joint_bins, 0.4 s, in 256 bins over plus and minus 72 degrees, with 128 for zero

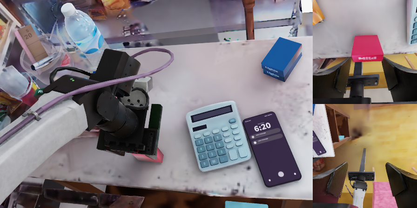R joints -12 86 109 -86 -6 -10, 280 -356 313, 46 1 -89, -1 -100 -2, 87. L joints -14 80 51 -51 -2 -10, 217 254 76, 17 -1 -99, -7 -100 0, 70. Camera 5 2 699, 44 31 -84, 14 -95 -27

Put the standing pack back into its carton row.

128 128 128 128 128 128 255 128 128 128 128 128 128 207
